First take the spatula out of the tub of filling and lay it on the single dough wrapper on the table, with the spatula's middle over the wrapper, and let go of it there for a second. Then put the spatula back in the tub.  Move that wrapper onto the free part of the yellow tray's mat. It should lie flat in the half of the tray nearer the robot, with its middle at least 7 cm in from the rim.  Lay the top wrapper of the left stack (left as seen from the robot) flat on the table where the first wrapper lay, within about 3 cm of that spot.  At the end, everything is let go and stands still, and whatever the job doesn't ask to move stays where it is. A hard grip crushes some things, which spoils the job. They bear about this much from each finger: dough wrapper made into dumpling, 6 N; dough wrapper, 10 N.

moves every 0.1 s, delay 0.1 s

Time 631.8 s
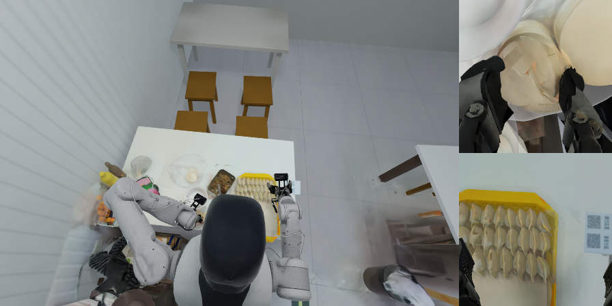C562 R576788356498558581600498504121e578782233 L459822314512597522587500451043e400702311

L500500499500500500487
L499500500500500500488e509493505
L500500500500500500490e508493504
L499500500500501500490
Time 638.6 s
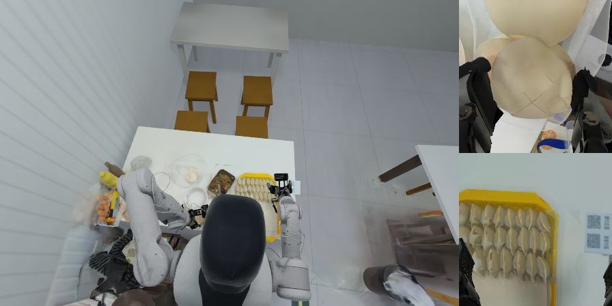C562 R576788356498558581600498504121e578782233 L460824309533593513525504403063e417690318

L500499500
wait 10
L499500501
L499499501
L500499501499500500494
L500499501499500500494
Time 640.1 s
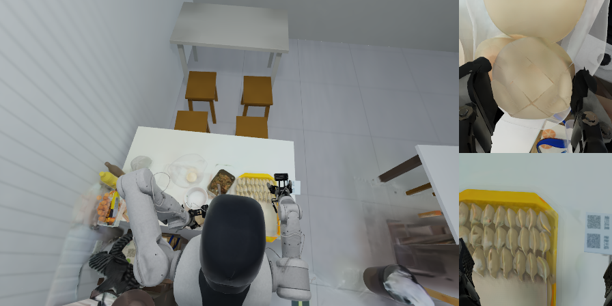C562 R576788356498558581600498504121e578782233 L460823309533594512525504403062e417690318

L500499502499500500491
L500499501498500500493
L500499501498500500491
L500499501499501499493
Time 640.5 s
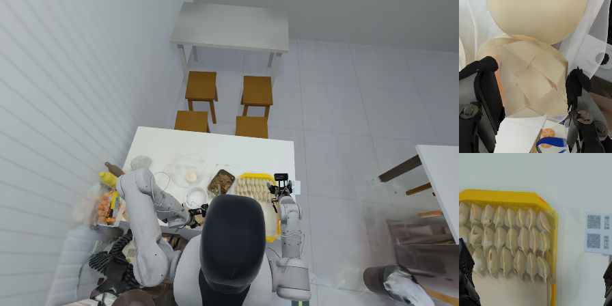C562 R576788356498558581600498504121e578782233 L460823309533594511525502403052e417689317

hold
hold
hold
hold
